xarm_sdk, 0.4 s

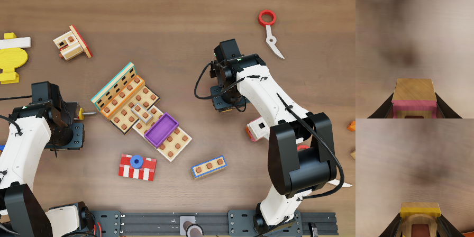R 335 -154 55, 3 0 -100, 21 -98 1, 30. L 219 286 58, 1 0 -100, 3 -100 1, 31. Camera 32 -2 896, 29 -1 -96, 0 -100 1
right.set_servo_cartesian([334.5, -153.5, 55.0, 179.6, -1.4, 12.2])
right.set_gripper_position(268)
left.set_servo_cartesian([219.2, 286.2, 57.7, 179.7, -0.5, 1.7])
left.set_gripper_position(272)

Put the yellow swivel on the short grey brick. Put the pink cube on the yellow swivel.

right.set_servo_cartesian([324.6, -86.1, 91.5, 177.3, -0.8, 22.0])
right.set_gripper_position(136)
left.set_servo_cartesian([184.7, 318.2, 104.0, 179.7, -0.4, 0.7])
left.set_gripper_position(135)
